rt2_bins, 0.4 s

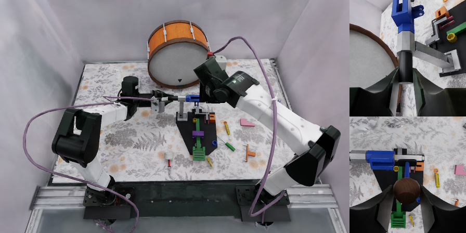R 326 -100 241, 69 -2 -72, -3 -100 0, 38. L 383 54 153, 15 -97 -20, -71 4 -71, 20. Camera -126 23 853, 51 2 -86, 0 -100 -2

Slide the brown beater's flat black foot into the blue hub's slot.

0 127 132 127 129 128 128 255 128 128 128 128 128 128 255
